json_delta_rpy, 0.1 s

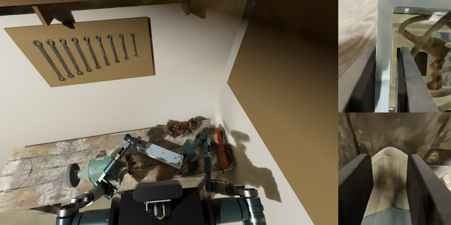R 423 -181 67, -23 48 -85, -95 -28 10, 23. L 562 179 109, 28 -14 -95, -47 -88 -1, 9. Camera -72 -32 1307, 62 -4 -78, -8 -100 -1

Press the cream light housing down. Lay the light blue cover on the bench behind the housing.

{"right": {"position": {"x": -0.4, "y": 1.0, "z": 0.5}, "grip": 0.25}, "left": {"position": {"x": 0.6, "y": 0.1, "z": 10.4}, "rotation": {"roll": -0.4, "pitch": -0.2, "yaw": 0.3}, "grip": 0.00}}
